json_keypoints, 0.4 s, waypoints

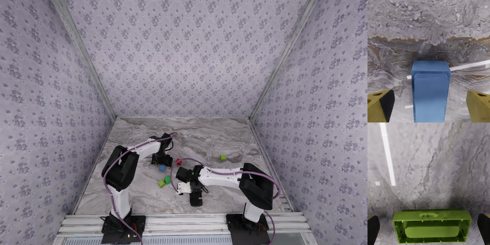R 140 -53 14, 2 -5 -100, 100 2 1, 92. L 306 140 23, 1 -4 -100, -21 -98 3, 69. Camera -119 37 875, 68 -3 -73, -2 -100 3
{"right": {"points": [138.7, -48.0, 133.6, 84.5, -54.9, 13.0, 196.5, -52.1, 14.5]}, "left": {"points": [304.7, 144.9, 143.2, 296.9, 97.1, 24.8, 315.2, 183.6, 21.7]}}

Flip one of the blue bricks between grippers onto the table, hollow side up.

{"right": {"points": [136.0, -49.1, 137.9, 77.4, -54.9, 19.0, 190.3, -52.1, 16.9]}, "left": {"points": [297.0, 147.1, 128.8, 285.7, 117.7, 8.8, 300.4, 178.8, 8.9]}}
